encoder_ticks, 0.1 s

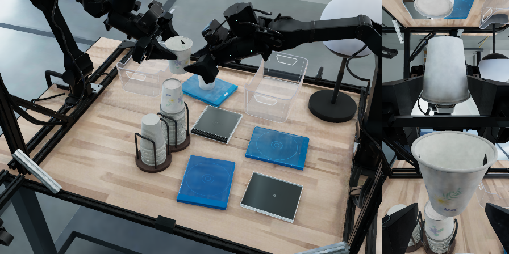R joints 9 97 84 -17 9 5, -61 38 290, 1 88 -47, 100 -1 0, 69. L joints -15 66 58 -12 -14 -6, -61 82 316, 0 -94 -35, 100 0 0, 64. Camera -977 -293 917, 70 26 -66, 34 -94 0
2156,3146,3001,1858,2148,2108,69,1876,2803,2706,1906,1888,1984,64

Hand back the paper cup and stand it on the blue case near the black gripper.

2150,3211,3060,1865,2143,2104,64,1877,2803,2706,1906,1888,1985,62
